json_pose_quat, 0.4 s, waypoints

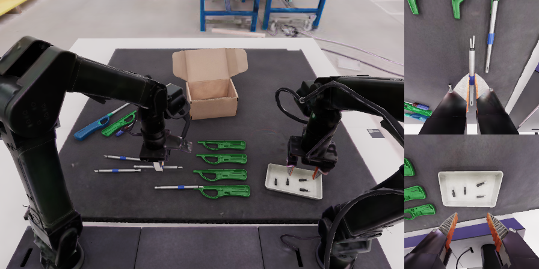R 196 -264 97, -1 0 -100, -24 -97 0, 55. L 252 112 61, -1 0 -100, -100 5 1, 9. Camera -220 -7 623, 73 0 -69, 0 -100 -1
{"right": {"position": [0.196, -0.264, 0.097], "rotation": [0.002, 0.993, -0.120, -0.005], "gripper": 0.055}, "left": {"position": [0.252, 0.112, 0.061], "rotation": [0.003, 0.689, -0.725, -0.001], "gripper": 0.009}}

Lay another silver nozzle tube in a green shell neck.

{"right": {"rotation": [0.002, 0.993, -0.120, -0.006], "gripper": 0.056}, "left": {"position": [0.261, 0.077, 0.047], "rotation": [0.003, 0.705, -0.710, -0.004], "gripper": 0.000}}
